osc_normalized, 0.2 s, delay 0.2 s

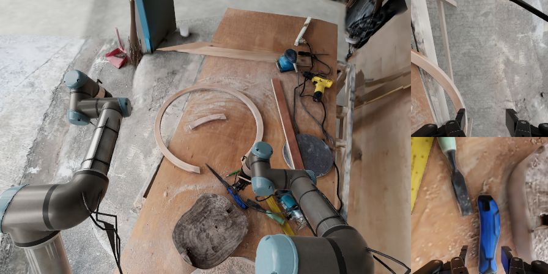R 496 -110 50, -17 19 -97, -65 72 26, 48. L 795 480 222, 31 -17 -94, 32 95 -7, 57. Camera 82 14 1151, 53 4 -84, 7 -100 0

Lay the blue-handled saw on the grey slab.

[-0.002, 0.003, -0.007, 0.000, 0.000, 0.000, -0.08, 0.000, -0.001, -0.002, 0.000, 0.000, 0.000, -0.31]
